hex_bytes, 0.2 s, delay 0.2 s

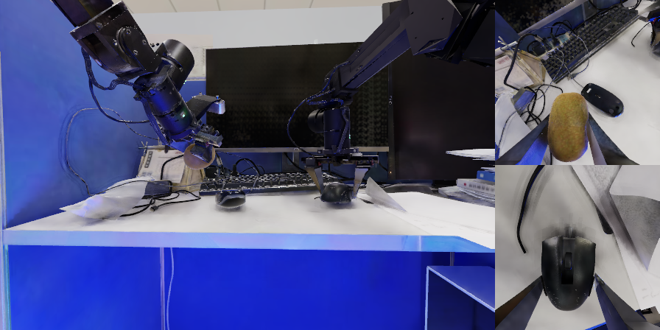R 215 87 537, 6 100 4, 80 -2 -60, 68. L -103 1 493, 23 59 77, 84 27 -46, 44. Camera 119, 0 4 100, 100 0 0

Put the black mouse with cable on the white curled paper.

7FB8FA6BF8497F84D259B9169587A581D9C6A718FF
